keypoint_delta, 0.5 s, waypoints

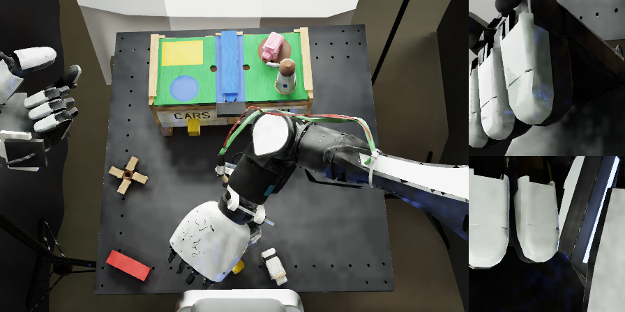R -45 798 136, 35 86 -37, 73 -1 68, 14, tips 39 92 66, 41 52 71, 22 74 4, 36 74 -10, 49 73 -28. L -272 623 376, 51 -25 82, 34 94 8, 35, tips 24 -101 84, 23 -39 86, 23 -73 23, 39 -70 12, 57 -68 2. Camera 839, -4 94 35, 100 5 0

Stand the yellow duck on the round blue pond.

R498390637449502492438503454r500500500 L500500500502504500499495499t500500500i500500500
